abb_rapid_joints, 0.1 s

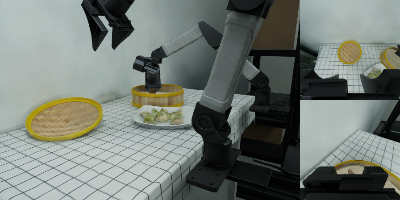R joints 22 138 109 -41 55 67, 520 -223 41, 49 -69 -54, -82 -57 -2, 24. L joints 0 74 84 -51 1 0, 333 303 290, 75 -2 -66, -1 -100 2, 72. Camera -154 813 303, 54 -81 -24, -83 -55 -1
T_ROB_R: MoveAbsJ [21.8,138.1,108.8,-40.8,54.9,67.5], vmax, fine, tool0;
T_ROB_R: g_MoveTo 24.1;
T_ROB_L: MoveAbsJ [-0.1,74.3,84.1,-51.2,1.1,-0.1], vmax, fine, tool0;
T_ROB_L: g_MoveTo 72.4;

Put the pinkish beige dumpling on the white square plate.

T_ROB_R: MoveAbsJ [25.2,128.8,106.0,-47.0,57.1,72.6], vmax, fine, tool0;
T_ROB_R: g_MoveTo 7.6;
T_ROB_L: g_MoveTo 73.0;
